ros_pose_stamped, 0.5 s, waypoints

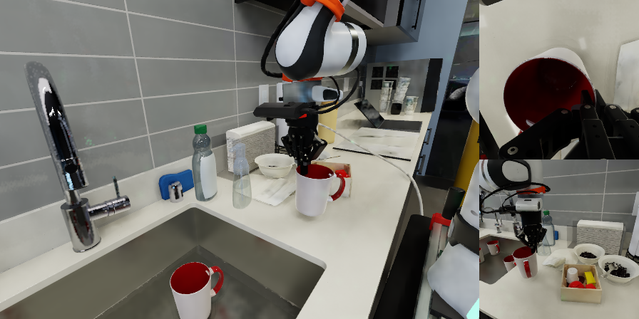R 353 -49 289, -7 2 -100, 96 -26 -7, 7. Camera 94 462 519, 64 -69 -33, -74 -67 -4
pose: {position: {x: 0.3527, y: -0.0490, z: 0.2886}, orientation: {x: -0.794, y: -0.606, z: 0.023, w: 0.028}}
gripper: {position: 0.0072}

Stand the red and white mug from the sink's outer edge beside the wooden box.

pose: {position: {x: 0.3364, y: -0.0998, z: 0.2882}, orientation: {x: -0.919, y: -0.391, z: 0.020, w: 0.044}}
gripper: {position: 0.0000}
